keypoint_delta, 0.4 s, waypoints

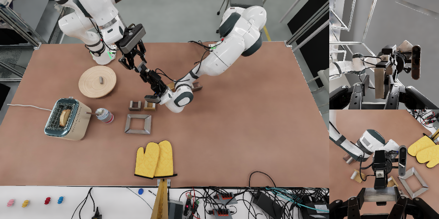R -122 516 419, 35 92 -19, -54 3 -84, 62. L -123 524 418, -57 -74 34, 64 -67 -38, 43. Camera 931, -1 94 35, 100 1 0

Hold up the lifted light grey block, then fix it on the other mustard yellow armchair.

R498499502477502465520499533 L500500500497503502502497499
